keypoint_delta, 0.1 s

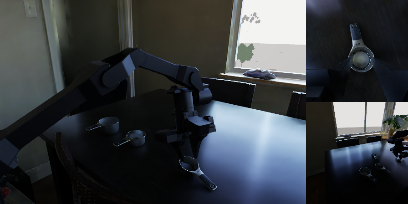R 108 349 528, 11 95 -30, -88 -5 -48, 43. Camera 405, 0 32 95, 100 0 0

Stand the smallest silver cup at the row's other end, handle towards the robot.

R503493494503501508495501503
